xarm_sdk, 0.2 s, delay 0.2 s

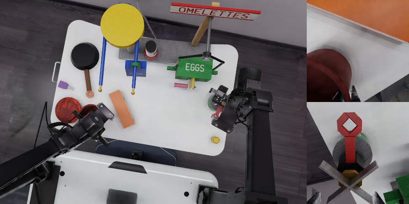R 346 -312 154, 3 -2 -100, 33 94 0, 53. L 194 135 69, 22 -15 -96, -59 -81 0, 7. Camera 262 -67 999, 5 1 -100, 16 -99 0
right.set_servo_cartesian([345.5, -312.2, 153.7, -179.8, 2.0, 160.9])
right.set_gripper_position(511)
left.set_servo_cartesian([193.7, 134.8, 69.1, -179.8, -15.4, -35.9])
left.set_gripper_position(66)

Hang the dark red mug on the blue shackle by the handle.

right.set_servo_cartesian([345.5, -312.4, 153.7, -179.8, 2.0, 160.8])
right.set_gripper_position(499)
left.set_servo_cartesian([192.3, 129.7, 93.1, -185.0, -13.8, -28.6])
left.set_gripper_position(0)
